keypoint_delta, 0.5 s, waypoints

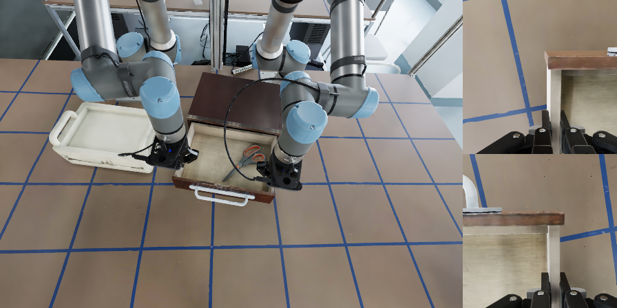R -129 630 324, 0 100 1, -99 -1 16, 10. L 175 633 275, 0 100 1, -99 0 16, 10. Camera 809, 5 86 50, 100 -6 0

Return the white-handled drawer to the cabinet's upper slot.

R512503584490500502510500499 L512501585510501497490501500
